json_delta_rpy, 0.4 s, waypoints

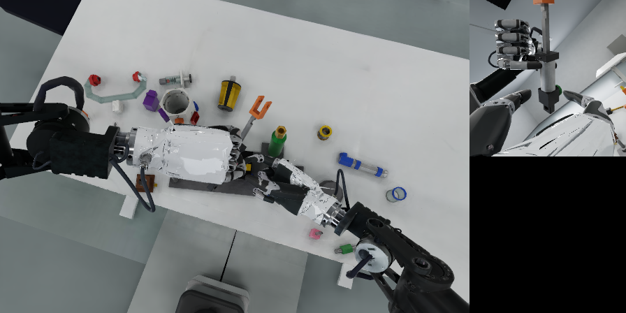R 368 16 215, -19 88 43, 63 44 -64, 40, tips 0 98 197, -1 168 206, -11 117 143, -31 122 144, -48 129 144. L 375 48 249, 42 -31 -85, -18 -95 26, 22, tips 26 104 197, 28 158 206, 31 119 145, 49 121 142, 66 128 140. Camera 241 -21 760, 25 12 -96, 36 -93 -2

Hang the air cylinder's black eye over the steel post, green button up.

{"right": {"position": {"x": -6.5, "y": 31.2, "z": 14.7}, "rotation": {"roll": -1.2, "pitch": -1.5, "yaw": 0.0}, "grip": 0.49, "thumb": {"thumb_x": 0.0, "thumb_y": 0.7, "thumb_z": 0.0}, "index": {"index_x": 0.0, "index_y": -0.7, "index_z": -0.1}}, "left": {"position": {"x": 0.0, "y": -1.5, "z": 2.4}, "rotation": {"roll": -0.3, "pitch": -0.4, "yaw": -0.2}, "grip": 0.00, "thumb": {"thumb_x": 0.0, "thumb_y": -0.1, "thumb_z": 0.0}, "ring": {"ring_x": 0.0, "ring_y": 0.0, "ring_z": -0.1}}}
